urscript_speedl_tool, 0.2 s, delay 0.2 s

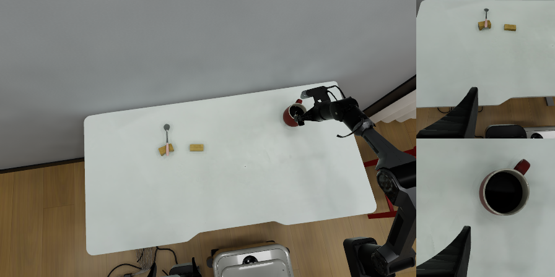R 400 991 383, -10 96 27, 96 2 28, 100. L -79 830 -121, -6 68 73, 99 -4 12, 100. Camera 1159, 2 96 28, 100 -2 0

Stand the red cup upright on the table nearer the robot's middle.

speedl(in_tool([0.048, 0.003, 0.053, -0.02, -0.02, -0.01]), a=5) # right
rq_move(0) # right
speedl(in_tool([0.000, 0.000, 0.000, 0.00, 0.00, 0.00]), a=5) # left
rq_move(0) # left
